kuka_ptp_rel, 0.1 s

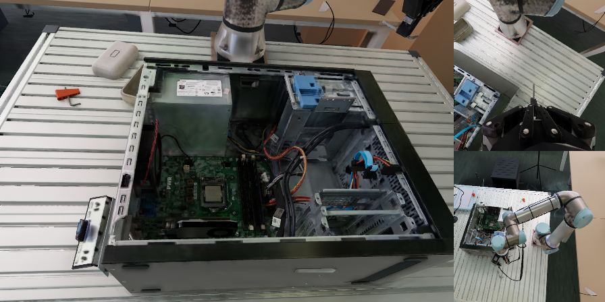R joints 116 -109 120 -100 -90 -5, 250 273 240, 0 0 -100, -52 86 0, 3. Camera 735 -123 484, -59 11 -80, 5 99 10

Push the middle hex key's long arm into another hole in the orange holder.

PTP_REL {A1 -5.18, A2 0.40, A3 -0.51, A4 0.17, A5 -0.01, A6 -3.87}
GRIP(0.0)
